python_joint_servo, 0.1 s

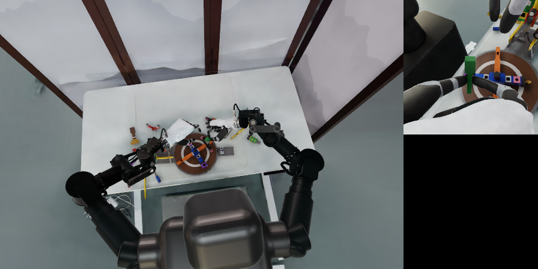R joints 70 -21 25 63 -51 43 -17, 419 -33 192, -59 54 -60, 77 61 -21, 4, tips -28 138 180, -33 160 187, -34 130 137, -57 133 135, -75 133 133. L joints -78 39 1 -98 72 11 7, 422 24 242, -12 -64 -76, 65 -63 43, 34, tips 49 125 183, 55 174 190, 48 129 136, 70 130 131, 89 132 128. Camera 40 19 1244, 36 -2 -93, -8 -100 -2
right.servo_j([1.224, -0.375, 0.445, 1.107, -0.893, 0.750, -0.303])
right.gripper.move(0.004)
right.move_thumb(-0.028, 0.138, 0.180)
right.move_index(-0.033, 0.160, 0.187)
right.move_middle(-0.034, 0.130, 0.137)
right.move_ring(-0.057, 0.133, 0.135)
right.move_little(-0.075, 0.133, 0.133)
left.servo_j([-1.364, 0.677, 0.016, -1.711, 1.264, 0.198, 0.117])
left.gripper.move(0.034)
left.move_thumb(0.049, 0.125, 0.183)
left.move_index(0.055, 0.174, 0.190)
left.move_middle(0.048, 0.129, 0.136)
left.move_ring(0.070, 0.130, 0.131)
left.move_little(0.089, 0.132, 0.128)

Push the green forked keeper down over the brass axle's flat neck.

right.servo_j([1.231, -0.349, 0.446, 1.075, -0.872, 0.758, -0.300])
right.gripper.move(0.000)
right.move_thumb(-0.028, 0.137, 0.180)
right.move_index(-0.033, 0.160, 0.188)
left.gripper.move(0.031)
left.move_index(0.055, 0.175, 0.190)
left.move_ring(0.069, 0.130, 0.131)
